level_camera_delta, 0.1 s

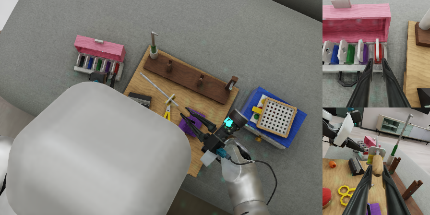R 60 890 128, -74 1 67, 64 -28 72, 13. L -125 971 236, 24 50 83, 97 -5 -25, 13. Camera 1007, 0 99 16, 100 0 0

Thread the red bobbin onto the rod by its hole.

R500500500500500500487 L502503506500500500501
